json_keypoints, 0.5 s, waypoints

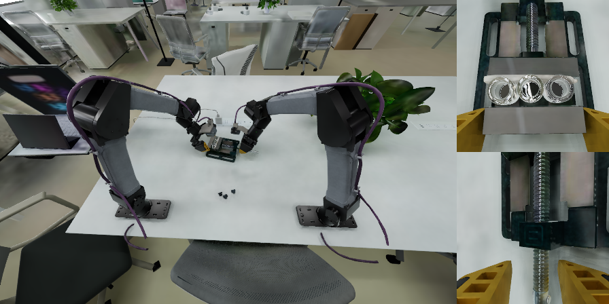R 283 -41 38, -34 48 -81, 87 -17 -46, 38. L 319 119 38, -14 -63 -77, -98 22 0, 80. Camera -79 2 554, 55 4 -83, 4 -100 -2
{"right": {"points": [323.0, -99.0, 134.5, 257.5, -35.9, 51.1, 308.1, -45.8, 24.1]}, "left": {"points": [336.2, 193.9, 129.7, 270.7, 129.3, 37.8, 368.3, 107.8, 37.8]}}

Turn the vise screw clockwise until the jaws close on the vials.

{"right": {"points": [281.7, -83.3, 153.9, 266.9, -27.6, 43.9, 328.8, -42.3, 46.6]}, "left": {"points": [336.1, 194.0, 129.6, 275.4, 128.4, 37.8, 363.1, 108.9, 37.8]}}
